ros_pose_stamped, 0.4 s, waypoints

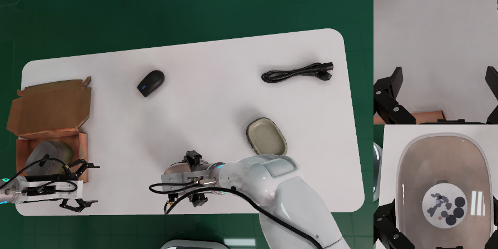R 401 -74 97, -7 45 -89, 99 15 0, 100. L 374 217 79, 0 -44 -90, -100 0 0, 103. Camera 456 -200 894, 13 16 -98, 2 -99 -16
right_pose: {position: {x: 0.4009, y: -0.0740, z: 0.0966}, orientation: {x: -0.634, y: -0.737, z: -0.154, w: 0.178}}
right_gripper: {position: 0.0996}
left_pose: {position: {x: 0.3740, y: 0.2167, z: 0.0792}, orientation: {x: 0.691, y: -0.687, z: 0.158, w: 0.160}}
left_gripper: {position: 0.1029}

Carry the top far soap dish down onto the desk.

right_pose: {position: {x: 0.4018, y: -0.0665, z: 0.1168}, orientation: {x: -0.635, y: -0.736, z: -0.154, w: 0.178}}
right_gripper: {position: 0.0866}
left_pose: {position: {x: 0.3739, y: 0.2167, z: 0.0791}, orientation: {x: 0.691, y: -0.687, z: 0.158, w: 0.160}}
left_gripper: {position: 0.1032}
